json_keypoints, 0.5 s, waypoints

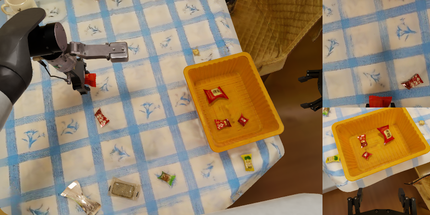R 346 -406 142, 22 60 -77, 94 -35 0, 70. L 560 155 99, 11 -14 -98, -98 17 -13, 42. Camera 119 53 861, 37 -10 -92, -27 -96 0
{"right": {"points": [319.3, -477.9, 233.8, 304.1, -390.0, 141.8, 388.3, -421.6, 141.6]}, "left": {"points": [546.8, 172.5, 217.4, 529.4, 160.6, 95.3, 590.0, 150.1, 103.4]}}

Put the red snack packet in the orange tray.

{"right": {"points": [319.5, -478.0, 233.8, 304.0, -390.0, 141.8, 388.5, -421.6, 141.6]}, "left": {"points": [457.5, 7.4, 240.8, 443.9, -27.4, 123.5, 498.3, -30.0, 130.8]}}
